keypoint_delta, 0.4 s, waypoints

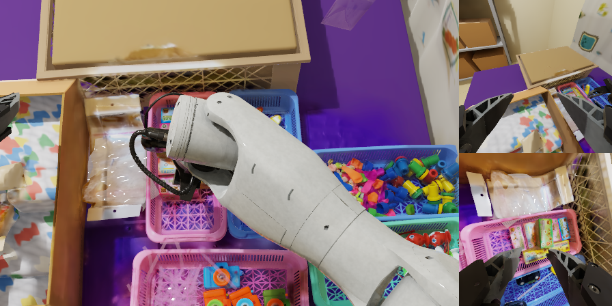R -62 847 367, -19 94 29, 20 -26 95, 48. L -326 661 383, 24 59 77, 96 -2 -29, 79. Camera 948, 0 91 41, 100 0 0

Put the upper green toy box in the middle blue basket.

R473496533520503493509508487
